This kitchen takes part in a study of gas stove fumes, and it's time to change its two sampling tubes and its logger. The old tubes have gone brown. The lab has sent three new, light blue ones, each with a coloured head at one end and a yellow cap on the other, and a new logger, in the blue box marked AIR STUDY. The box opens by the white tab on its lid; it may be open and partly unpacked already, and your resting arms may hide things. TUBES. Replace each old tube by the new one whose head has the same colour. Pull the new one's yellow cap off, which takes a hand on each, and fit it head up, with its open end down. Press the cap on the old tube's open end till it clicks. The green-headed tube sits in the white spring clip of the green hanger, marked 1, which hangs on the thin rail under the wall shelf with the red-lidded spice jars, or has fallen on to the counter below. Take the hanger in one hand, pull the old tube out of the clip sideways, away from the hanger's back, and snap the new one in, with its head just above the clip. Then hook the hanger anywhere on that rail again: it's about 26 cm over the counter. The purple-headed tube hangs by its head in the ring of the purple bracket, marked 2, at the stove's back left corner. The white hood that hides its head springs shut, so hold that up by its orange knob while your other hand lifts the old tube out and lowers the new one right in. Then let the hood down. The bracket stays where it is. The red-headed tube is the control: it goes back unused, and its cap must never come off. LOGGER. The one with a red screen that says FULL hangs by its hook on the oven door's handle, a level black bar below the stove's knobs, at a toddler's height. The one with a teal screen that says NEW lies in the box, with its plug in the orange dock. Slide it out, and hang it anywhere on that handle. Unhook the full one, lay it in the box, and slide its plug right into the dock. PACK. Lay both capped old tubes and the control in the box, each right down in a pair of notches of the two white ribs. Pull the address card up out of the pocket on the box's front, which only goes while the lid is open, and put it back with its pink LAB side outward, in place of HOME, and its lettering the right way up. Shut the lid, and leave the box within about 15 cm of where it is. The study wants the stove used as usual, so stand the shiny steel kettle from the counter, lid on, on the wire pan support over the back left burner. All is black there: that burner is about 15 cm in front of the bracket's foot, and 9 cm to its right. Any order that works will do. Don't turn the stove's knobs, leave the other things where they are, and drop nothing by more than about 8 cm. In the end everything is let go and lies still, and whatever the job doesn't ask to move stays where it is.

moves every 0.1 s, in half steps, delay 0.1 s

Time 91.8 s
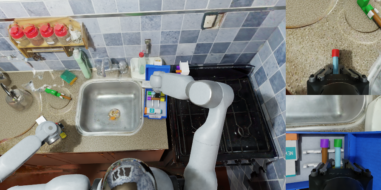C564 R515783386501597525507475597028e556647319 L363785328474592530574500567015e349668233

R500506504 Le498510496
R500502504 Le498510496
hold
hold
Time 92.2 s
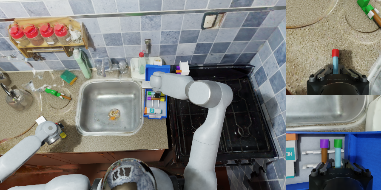C564 R515784386501597525507475597028e556648319 L362785328474592530574500567015e349668233

hold
hold
hold
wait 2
R500500500498500498471 L502470500
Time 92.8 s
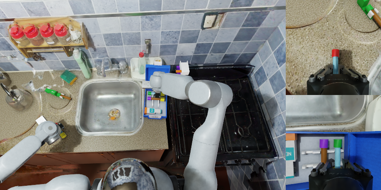C564 R515784387501597525507475597028e556648320 L363785328474592530574500567015e349668232

R500500500498500498471 L502440502
R500500500500500500482 L502420508502502502490
R502500498500500500485 L504446506
R502470494500500500485 L521464513502512500490
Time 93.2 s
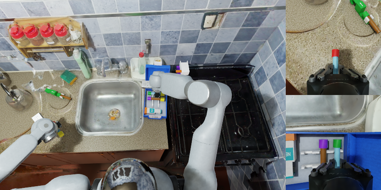C564 R515784387502597525506475597016e555647319 L363773328473592530575500566015e351664229

R501440490500500502485 L539472516502522500490
R498422492 L547468523502524500490
R498450496 L531480514502514500490
R495462476503502514490 L541484519502520500490
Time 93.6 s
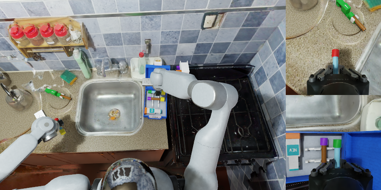C564 R514772386501597525507475597016e560641314 L370769331478592533583500556015e351665229

R495460452502504526490 L559486524502530500490
R498466460503502522490 L549490521502524500490
R493474457503500524490 L549492519502524500490
R491476445504502530490e575486448 L561488524500532500490
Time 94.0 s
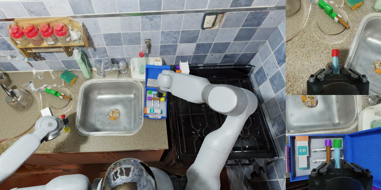C564 R513767378485595527512474596016e571637306 L380767335483591537592501539015e349669231

R499480458503502522490e555486457 L551490519500524500490
R499482454503502522490 L547490519502524500490
R493474449504502530490 L559490522502532500490e492526526
R499482454503502524490 L549490519502524500490e495516522
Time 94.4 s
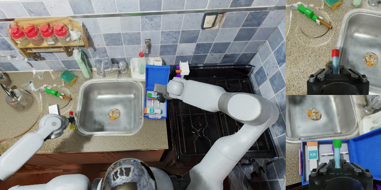C564 R513762369468589531519475595016e585637297 L391765339492591540598500519015e347675235

R497482456503502524490 L549490519502524500490
R493476449504502530490 L561488524500532500490
R499482458503502522490 L547490519500522500490
R493486455503502522490e569542452 L543488523502522500490
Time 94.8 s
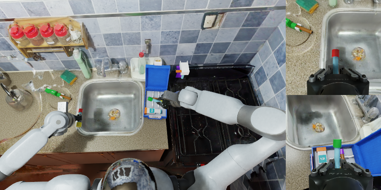C564 R512758359452581534525476594016e602643286 L403763343500591541600500499015e347676242

R487482453506502530490e580558443 L557490523502532500490e519404547
R488488459502502526490 L543492519502524502490e522412539
R486494459503502524490 L543492519500522502490
R481490457504504530490 L557490523500530502490
